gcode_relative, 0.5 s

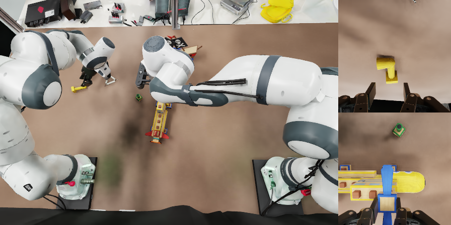R 368 70 183, -1 0 -100, 99 -16 -1, 31. L 498 571 74, -23 70 -67, -95 -31 0, 50. Camera 10 0 946, 31 4 -95, 1 -100 -4

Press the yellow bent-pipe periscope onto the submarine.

T1 G91 G1 X0.0 Y0.1 Z-3.2 A0.0 B0.0 C0.0 S0.0
T2 G91 G1 X0.0 Y0.0 Z0.0 A0.0 B0.0 C0.0 S50.2
